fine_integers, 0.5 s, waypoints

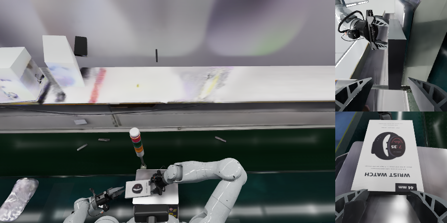R 282 37 123, -5 64 -76, 100 7 0, 58. L 272 232 117, 42 -91 1, 1 -1 -100, 50. Camera -56 -52 1235, 67 -2 -74, -2 -100 1
28236,3732,12273,-17384,-18720,-6371,5763,27201,23165,11740,-4193,19700,-19874,4958

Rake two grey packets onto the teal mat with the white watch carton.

28447,2691,13393,-17393,-18743,-6360,5660,27248,20992,11165,-3603,19841,-20109,4969
